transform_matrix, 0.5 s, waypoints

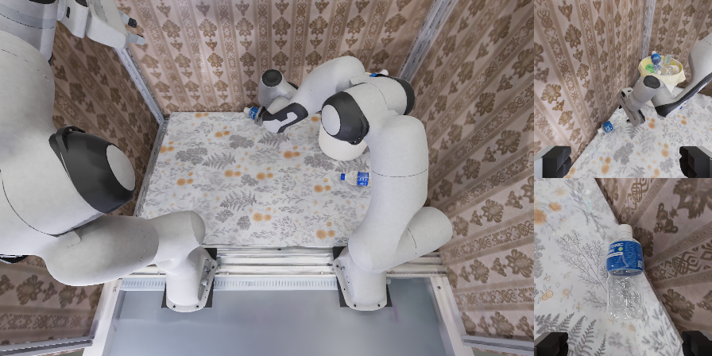R 651 20 142, 40 7 -91, 82 -47 32, 78. L 478 355 600, 34 -66 -66, -89 -46 1, 77. Camera -169 6 952, 49 2 -87, 0 -100 -3
right matrix: 0.411 0.819 0.401 0.651 0.877 -0.475 0.070 0.020 0.248 0.323 -0.913 0.142; gripper: 0.078
left matrix: 0.311 -0.887 0.342 0.478 -0.588 -0.462 -0.664 0.355 0.747 0.006 -0.665 0.600; gripper: 0.077

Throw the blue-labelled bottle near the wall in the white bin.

right matrix: 0.407 0.816 0.411 0.658 0.881 -0.470 0.061 0.026 0.243 0.338 -0.909 0.135
left matrix: 0.312 -0.885 0.345 0.478 -0.584 -0.465 -0.665 0.355 0.749 0.006 -0.663 0.600; gripper: 0.078
